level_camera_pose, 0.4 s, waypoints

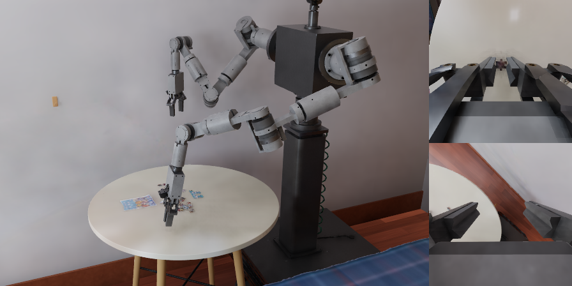R -189 658 2235, 0 100 1, 42 -1 91, 74. L -173 863 1524, -18 98 -4, -30 -2 95, 18. Camera 908, 0 34 94, 100 0 0
R453665809500600501542499591074 L457716631482598496470498595018

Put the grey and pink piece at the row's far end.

L447719617469595499495500600016
